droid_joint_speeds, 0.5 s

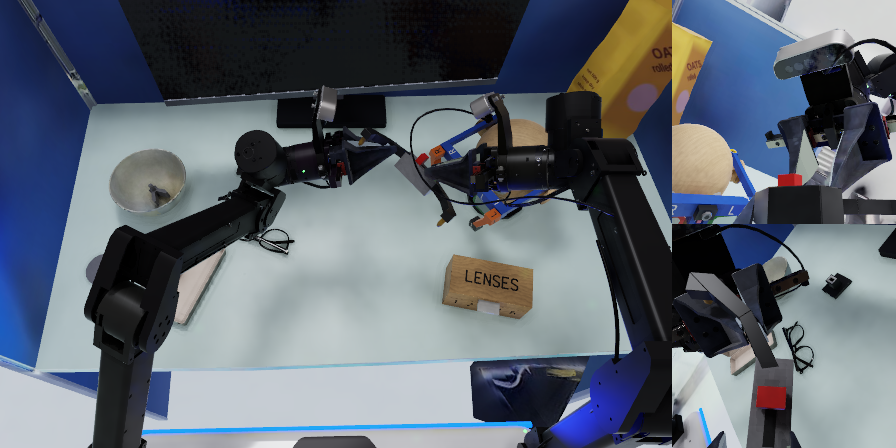R joints -1 98 89 -51 -62 -12, 388 -157 275, 26 87 -41, 60 -48 -64, 31. L joints -27 127 88 62 57 -48, 427 -91 277, 5 -98 21, -88 6 47, 10. Camera -4 -5 864, 46 -1 -89, -2 -100 0

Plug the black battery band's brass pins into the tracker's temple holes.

[0.07, -0.02, -0.09, 0.20, 0.06, 0.16, 0.66, 0.00, 0.00, 0.00, 0.00, 0.00, -0.01, 1.00]
